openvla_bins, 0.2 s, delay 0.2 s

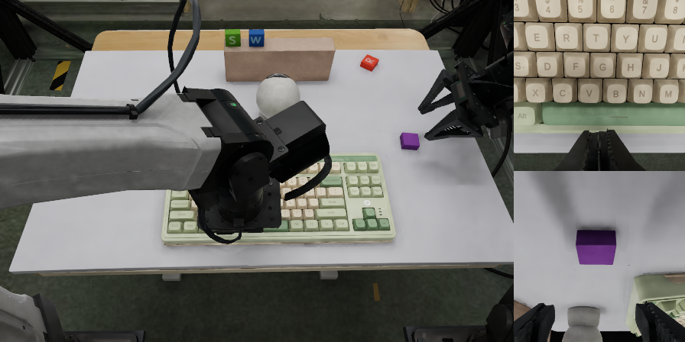R 302 -88 631, -54 40 74, -10 84 -53, 50. L -23 70 530, -1 36 93, 100 -2 2, 0. Camera 550, 1 -54 -84

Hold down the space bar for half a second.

126 137 143 127 128 128 160 128 133 138 129 128 129 0
